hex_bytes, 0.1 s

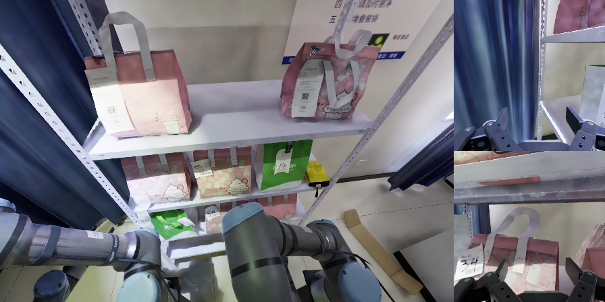R 95 920 428, -38 0 92, 92 0 38, 88. L -587 890 343, 11 18 98, 99 0 -11, 88. Camera 1140, 0 72 69, 100 -1 0

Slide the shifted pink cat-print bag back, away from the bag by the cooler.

done
